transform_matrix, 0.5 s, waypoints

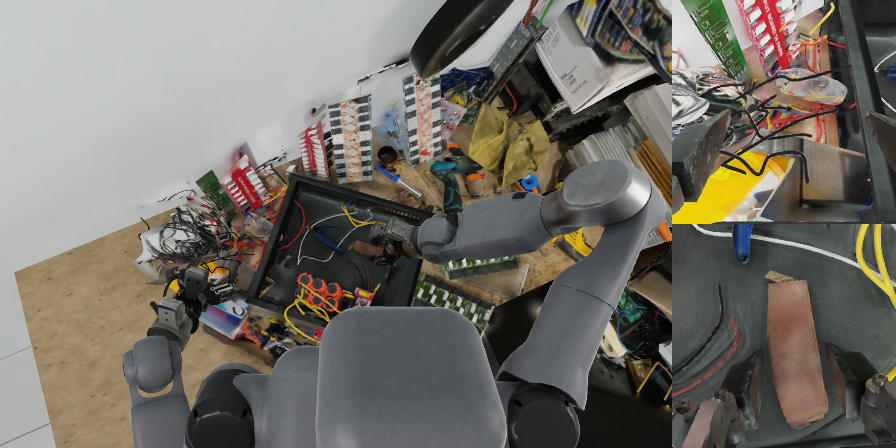R 376 -23 29, 14 42 -90, 95 -31 0, 44. L 298 338 183, 80 -20 -57, -25 -97 -2, 88. Camera 38 56 1267, 31 2 -95, 3 -100 -1
right matrix: 0.277 0.950 0.140 0.376 0.853 -0.311 0.418 -0.023 0.441 0.004 -0.897 0.029; gripper: 0.044
left matrix: 0.552 -0.250 0.796 0.298 -0.157 -0.968 -0.196 0.338 0.819 -0.016 -0.573 0.183; gripper: 0.088

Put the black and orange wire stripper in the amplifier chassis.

right matrix: 0.459 0.848 0.267 0.420 0.752 -0.530 0.392 -0.096 0.473 0.021 -0.881 0.155
